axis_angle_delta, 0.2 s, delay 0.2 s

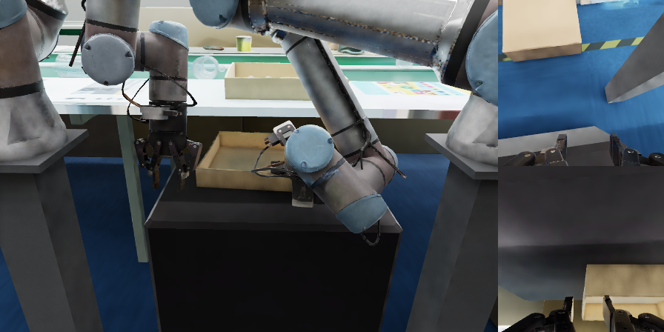R 262 -110 -156, 84 -7 -54, 9 100 0, 35. L 137 182 -129, -24 3 -97, 15 99 0, 50. Camera -528 1 217, 91 1 -41, 2 -100 1

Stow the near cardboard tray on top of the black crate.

right position: -0.4 0.1 0.1; rotation: 0.03 0.71 -0.71 0.7; gripper: 3.6
left position: 0.0 0.0 0.0; gripper: 5.0
